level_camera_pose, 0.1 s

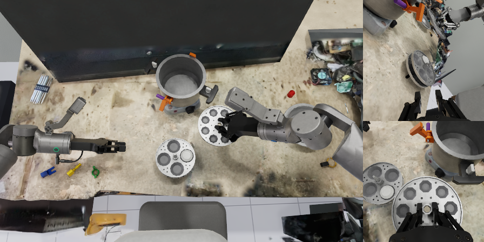R 108 697 244, -65 70 31, 42 -1 91, 17. L -178 741 190, 97 26 0, 22 -84 -50, 26. Camera 849, 0 94 34, 100 0 0
R527674311435570531542499591017 L456685297597526500522416450026

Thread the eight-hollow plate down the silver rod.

R520675306432570522531500595000
